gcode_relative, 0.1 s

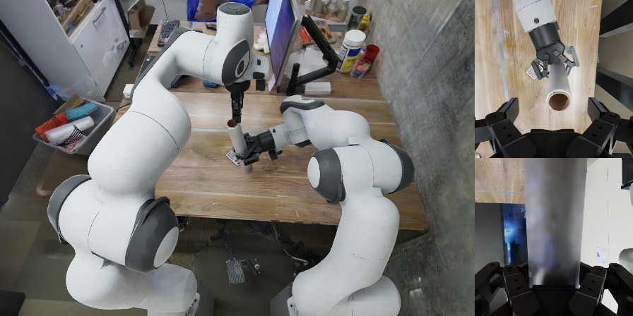R 491 55 218, -34 92 -18, -94 -33 6, 21. L 508 39 446, 2 -2 -100, -100 1 -2, 85. Camera -80 8 1090, 53 3 -85, 5 -100 -1

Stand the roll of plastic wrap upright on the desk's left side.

T1 G91 G1 X0.5 Y0.2 Z0.3 A1.9 B0.5 C0.3 S0.4
T2 G91 G1 X0.0 Y0.0 Z0.0 A-0.1 B-0.1 C0.2 S84.9
